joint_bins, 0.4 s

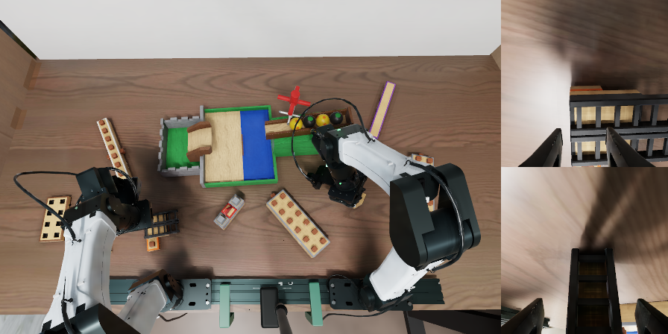R joints 18 110 66 -68 20 -40, 248 -234 53, -24 -43 -87, 87 -49 0, 56. L joints 25 70 37 -48 2 15, 187 334 78, 16 3 -99, 19 -98 0, 29. Camera 60 37 806, 34 2 -94, 0 -100 -2

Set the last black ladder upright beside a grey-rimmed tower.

128 128 127 128 128 128 160 128 128 128 128 128 128 78
